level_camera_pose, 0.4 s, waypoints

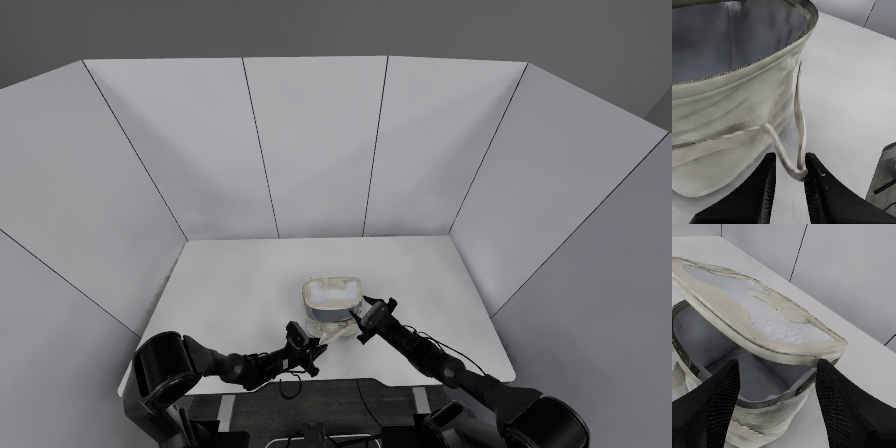R 79 716 368, -60 34 73, 69 -24 68, 51. L -34 818 298, 74 48 47, 60 -16 -78, 19. Camera 904, 1 71 70, 100 -1 0
R520679342440534573569476568051 L492704325574548547560484422019

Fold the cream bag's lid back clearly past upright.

R520675344442530575565463566048 L492705325574548547560485422007
